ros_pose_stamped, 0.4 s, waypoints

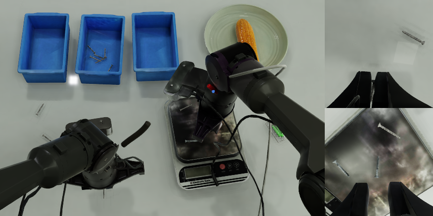R 332 -140 76, 0 0 -100, 86 -51 0, 18. L 218 72 36, 0 -1 -100, 10 -99 1, 2. Camera -1 -2 856, 42 -5 -91, -3 -100 4
right_pose: {position: {x: 0.3320, y: -0.1402, z: 0.0765}, orientation: {x: 0.869, y: 0.495, z: 0.003, w: 0.000}}
right_gripper: {position: 0.0182}
left_pose: {position: {x: 0.2182, y: 0.0718, z: 0.0355}, orientation: {x: 0.999, y: 0.052, z: 0.001, w: 0.003}}
left_gripper: {position: 0.0022}

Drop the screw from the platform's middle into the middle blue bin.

right_pose: {position: {x: 0.3277, y: -0.1396, z: 0.0480}, orientation: {x: 0.902, y: 0.432, z: -0.002, w: -0.002}}
right_gripper: {position: 0.0192}
left_pose: {position: {x: 0.2772, y: 0.0712, z: 0.0763}, orientation: {x: 0.999, y: 0.006, z: 0.034, w: 0.028}}
left_gripper: {position: 0.0000}
